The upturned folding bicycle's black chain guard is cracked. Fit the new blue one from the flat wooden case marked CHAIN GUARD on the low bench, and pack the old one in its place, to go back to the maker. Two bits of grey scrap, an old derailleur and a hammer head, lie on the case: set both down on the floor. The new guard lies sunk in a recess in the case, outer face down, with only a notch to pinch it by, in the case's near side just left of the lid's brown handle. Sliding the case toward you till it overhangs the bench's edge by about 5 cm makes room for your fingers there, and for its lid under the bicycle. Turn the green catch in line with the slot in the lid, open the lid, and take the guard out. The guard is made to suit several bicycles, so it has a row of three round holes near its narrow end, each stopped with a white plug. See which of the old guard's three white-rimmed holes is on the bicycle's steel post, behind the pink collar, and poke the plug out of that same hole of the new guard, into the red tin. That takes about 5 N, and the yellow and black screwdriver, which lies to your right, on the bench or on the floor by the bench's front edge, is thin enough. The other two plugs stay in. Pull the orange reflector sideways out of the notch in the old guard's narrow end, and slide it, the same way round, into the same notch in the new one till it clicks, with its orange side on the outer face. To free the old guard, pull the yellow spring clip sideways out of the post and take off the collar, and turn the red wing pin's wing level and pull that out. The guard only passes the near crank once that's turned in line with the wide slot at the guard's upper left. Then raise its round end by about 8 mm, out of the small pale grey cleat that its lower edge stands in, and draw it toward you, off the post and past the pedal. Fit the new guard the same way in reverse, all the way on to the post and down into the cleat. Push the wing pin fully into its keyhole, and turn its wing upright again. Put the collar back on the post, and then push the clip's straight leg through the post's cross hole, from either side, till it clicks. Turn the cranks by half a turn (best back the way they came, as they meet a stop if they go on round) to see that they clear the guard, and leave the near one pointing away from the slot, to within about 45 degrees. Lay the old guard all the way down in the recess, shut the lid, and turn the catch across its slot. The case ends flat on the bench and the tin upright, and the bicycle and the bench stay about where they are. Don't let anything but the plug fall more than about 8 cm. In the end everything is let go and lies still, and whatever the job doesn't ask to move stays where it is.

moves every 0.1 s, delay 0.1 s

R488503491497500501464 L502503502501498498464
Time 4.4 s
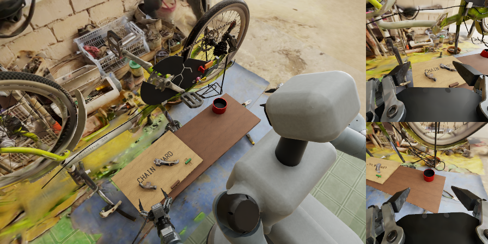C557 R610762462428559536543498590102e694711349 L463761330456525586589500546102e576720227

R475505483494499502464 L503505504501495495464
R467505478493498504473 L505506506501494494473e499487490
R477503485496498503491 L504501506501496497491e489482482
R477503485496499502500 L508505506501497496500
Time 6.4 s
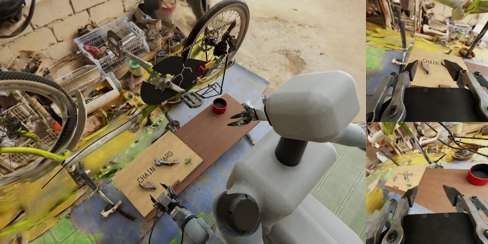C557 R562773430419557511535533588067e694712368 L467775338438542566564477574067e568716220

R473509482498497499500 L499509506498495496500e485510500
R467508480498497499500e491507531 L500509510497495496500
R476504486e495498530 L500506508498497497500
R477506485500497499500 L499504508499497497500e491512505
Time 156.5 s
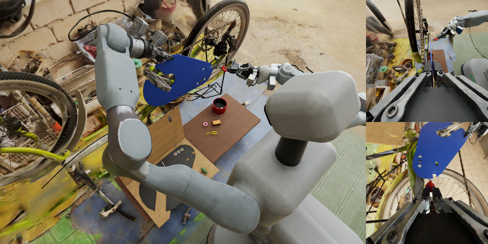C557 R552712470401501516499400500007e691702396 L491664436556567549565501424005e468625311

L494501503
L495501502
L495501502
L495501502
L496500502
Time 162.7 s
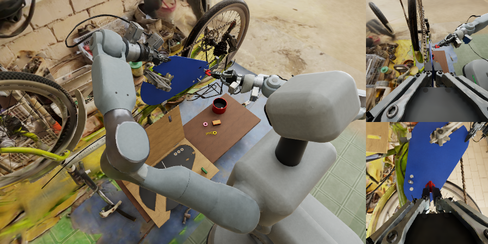C557 R530705456405499531501400500007e688701403 L488666436557564551566502425003e467627310

R494498498
R493498497
R494499498
R496499499
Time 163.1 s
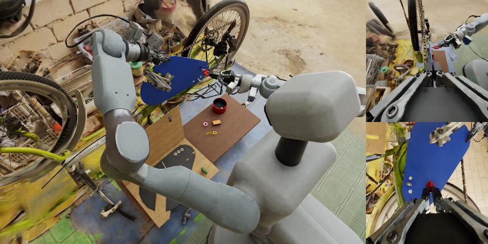C557 R528705456405499532501400500007e686700406 L488666436557564551566502425003e467627310

hold
hold
hold
hold
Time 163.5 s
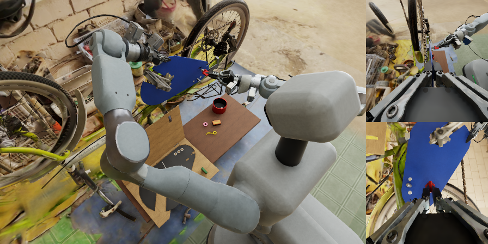C557 R527704455405499532501400499007e686700407 L488666436557564551566502425003e466627310

R498500502
R497500505
R496500507
R496500507
R497500505
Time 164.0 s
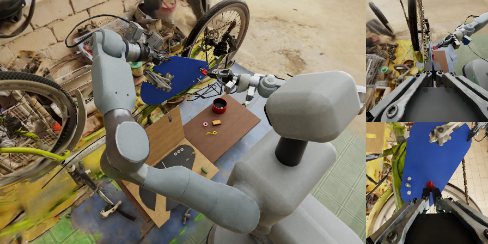C557 R526704457405499531501400500007e685700409 L488666436557564551566502425003e466627310

R497500505
R496500505
R496500506
R498500503
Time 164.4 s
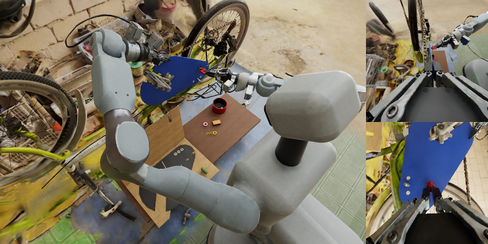C557 R524704459405499532501400500007e683701410 L488666436557564551566502425003e466627310

hold
hold
hold
R498500502
R496500504
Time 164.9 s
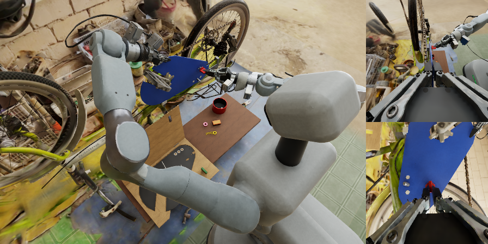C557 R524704459405499532501400500007e683701411 L488666436557564551566502425003e466627310

R496500503
R497500503
R496500504
R496500504
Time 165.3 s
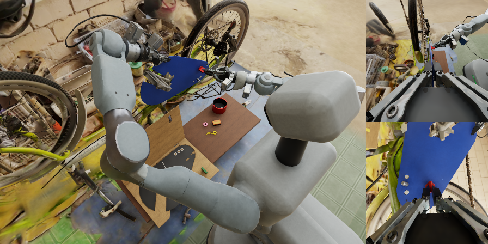C557 R523704461405499532501400500007e681703412 L488666436557564551566502425003e466627310

R498500502
hold
R500500500495501506494
R500500500490501512494
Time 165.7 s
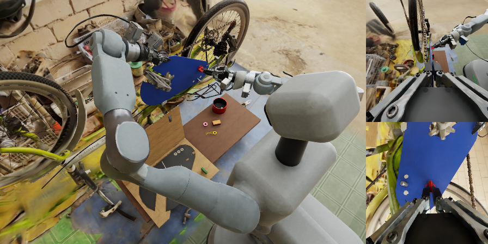C557 R522704461405498532503400501007e680705412 L488666436557564551566502425004e466627310

R500500501487500515494
R500500501487499515494
R500500501487500515494
R500500501487500515494
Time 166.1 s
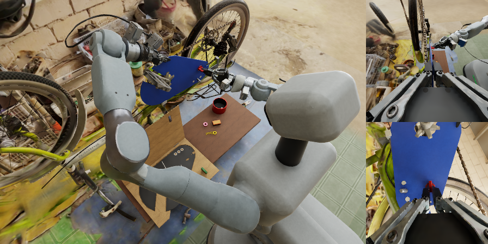C557 R522704461407484533523404518007e677717406 L488666436557564551566502425004e466627310

R500500501487500515494
R500501501487500515494
R500500501487500514494
R500500501487500514494
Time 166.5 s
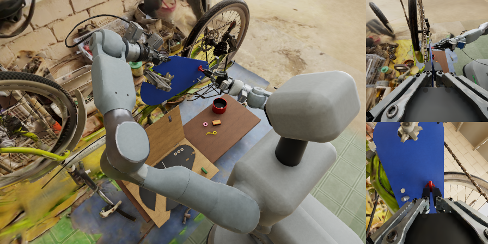C557 R522704461412471538543417535007e672728400 L488666436557564551566502425004e466627310

R500501501487500515494
R499501501487500515494
R499501501487500515494
R499501501487500514494
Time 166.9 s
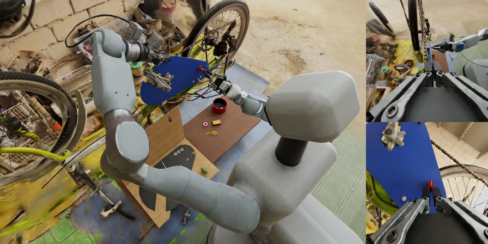C557 R522703461419460544559436550007e666738393 L488666436557564551566502425003e466627310

R499501501487500514494
R499501500487500514494e478521478
R499501500487500514494e477521478
R499501501487500515494
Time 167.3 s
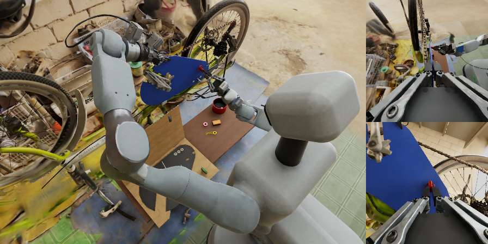C557 R522703462429453552570460559007e658746385 L488666436557564551566502425003e466627310

R499501501487500515494
R499501500487500514494
R499501500488500514494
R499501500488500515494
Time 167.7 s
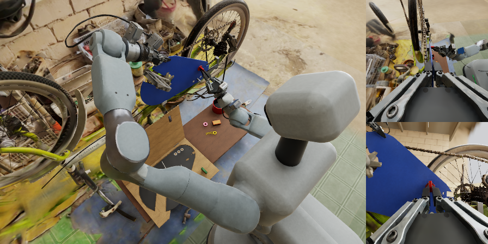C557 R522703462439450561575487564007e650752378 L488666436557564551566502425003e466627310

R499501500492500509494
R499501500497500502494
hold
hold
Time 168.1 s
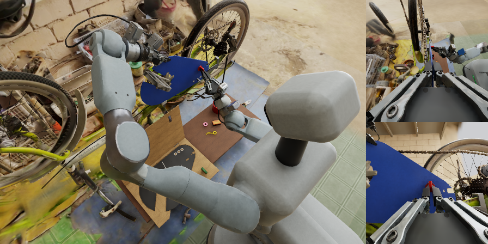C557 R522703462445449566576501565007e645755374 L488666436557564551566502425003e467627310

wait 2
R499501500500499499522 L500500500499500500519
R499501500500499499522 L500500500499500500519
R499500500500500500518 L501500500500500499516
R500500501500500500505 L503499500500500499505
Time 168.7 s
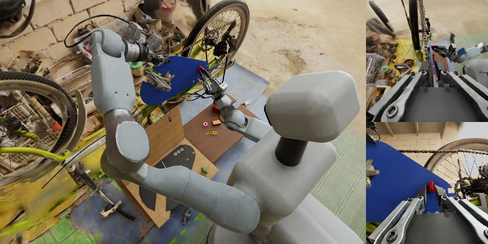C557 R522703462444449566576501565024e645755374 L487666436557565551566501425019e467627310

L502499500
hold
hold
R508508492 L498486496500501501500
R515516484 L494472491500502503500
